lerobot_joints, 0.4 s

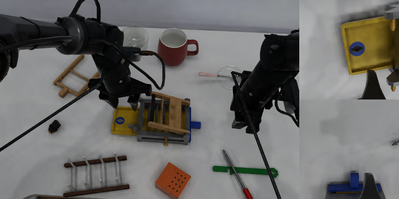R joints 12 119 -62 10 36 99, 334 -202 122, 1 10 -99, -100 4 0, 40. L joints -29 134 -89 -7 45 -16, 368 60 102, -2 -13 -99, -16 -98 13, 41. Camera 8 -16 694, 54 3 -84, 5 -100 0
{"right_j1.pos": 12.5, "right_j2.pos": 119.3, "right_j3.pos": -62.3, "right_j4.pos": 9.6, "right_j5.pos": 35.9, "right_j6.pos": 99.2, "right_grip.pos": 40, "left_j1.pos": -28.8, "left_j2.pos": 134.3, "left_j3.pos": -88.9, "left_j4.pos": -7.4, "left_j5.pos": 45.4, "left_j6.pos": -16.3, "left_grip.pos": 41}

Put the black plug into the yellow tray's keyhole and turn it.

{"right_j1.pos": 7.8, "right_j2.pos": 111.5, "right_j3.pos": -58.2, "right_j4.pos": 8.7, "right_j5.pos": 40.4, "right_j6.pos": 95.0, "right_grip.pos": 41, "left_j1.pos": -23.3, "left_j2.pos": 133.4, "left_j3.pos": -84.7, "left_j4.pos": -3.5, "left_j5.pos": 48.2, "left_j6.pos": -3.0, "left_grip.pos": 42}
